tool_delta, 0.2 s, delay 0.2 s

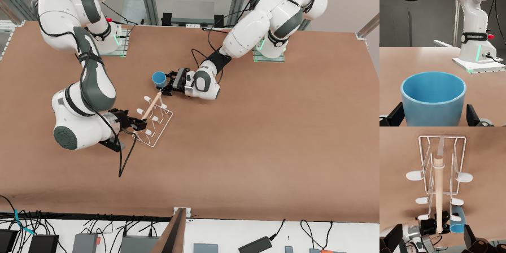R -221 769 314, 27 82 51, -89 2 45, 88. L -164 963 613, -92 20 34, 35 -1 94, 88. Camera 1030, 1 94 33, 100 -1 0

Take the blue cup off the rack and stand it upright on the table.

R500500500 L493499455500500500501
